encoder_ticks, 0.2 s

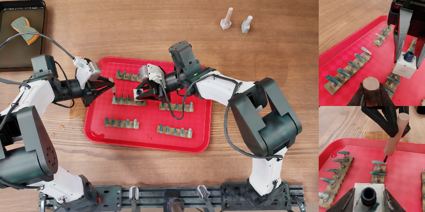R joints 30 117 64 3 -58 -39, 310 86 83, -12 91 -41, 99 8 -10, 28. L joints 15 101 53 -31 64 64, 335 180 105, 30 -86 -42, -88 -42 22, 13. Camera 20 34 891, 29 -1 -96, -3 -100 0
2394,3378,2772,2086,1386,1605,28,2215,3201,2654,1697,2781,2779,13

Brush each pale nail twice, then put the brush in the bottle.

2394,3378,2772,2086,1386,1605,0,2209,3199,2664,1713,2777,2792,0
